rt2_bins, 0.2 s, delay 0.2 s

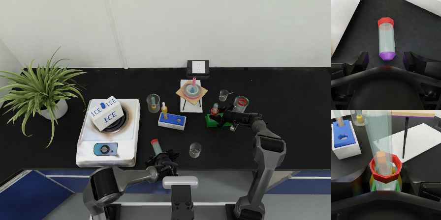R 495 -236 86, 51 72 -47, 82 -58 1, 38. L 257 60 77, 61 20 -77, 31 -95 -1, 61. Camera -117 17 998, 57 1 -82, 0 -100 -2

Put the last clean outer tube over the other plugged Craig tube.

0 128 128 125 128 128 128 255 128 128 128 128 129 128 70
